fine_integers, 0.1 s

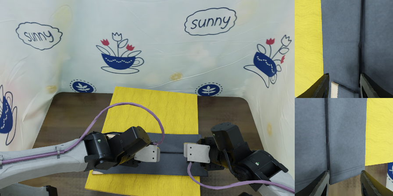R 195 -193 152, 51 31 -80, 84 1 54, 36. L 198 25 150, 50 -31 -81, -85 2 -53, 36. Camera -82 -17 807, 60 2 -80, 4 -100 0
19545,-19325,15238,18940,20938,8939,3620,19843,2502,15000,-18859,21092,-8786,3593

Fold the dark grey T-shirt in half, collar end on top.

19764,-19255,15421,19044,20769,8934,3638,20128,2481,14891,-18866,20969,-8768,3626
